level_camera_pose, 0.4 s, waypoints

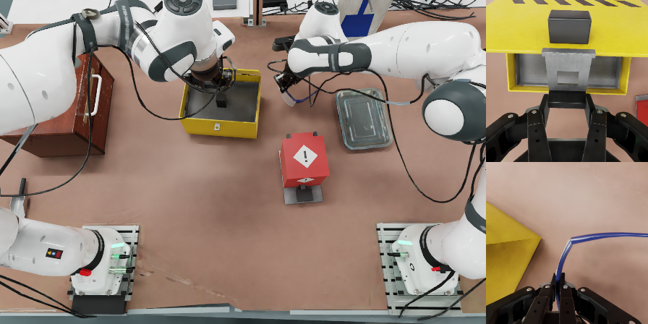R 110 957 612, -25 96 -9, 89 26 38, 8. L -128 750 492, 0 99 14, 100 1 -7, 45. Camera 1038, -4 95 32, 100 5 0
R527739403475596491589526538008 L468688373500599514600501493045

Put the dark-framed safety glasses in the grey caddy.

R530718396475596490590527535000 L470675390502596526600500493005
